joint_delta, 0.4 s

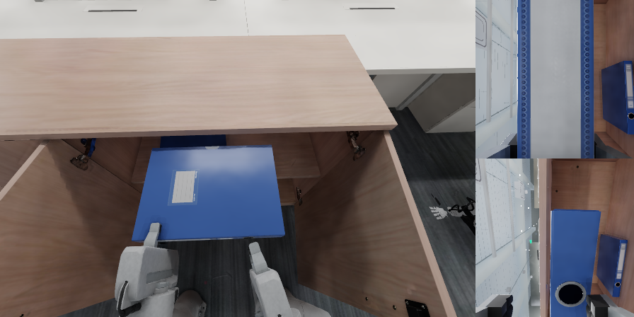R joints -14 -73 23 -129 41 149 120, 233 -47 844, 97 26 0, 0 -2 -100, 57. L joints -20 -64 -2 -134 45 151 92, 278 152 825, 100 0 0, 0 0 -100, 35. Camera 221 -11 1248, 48 -3 -88, -4 -100 1

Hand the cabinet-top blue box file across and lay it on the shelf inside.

R488547429566423406447501 L549532492463537579439465
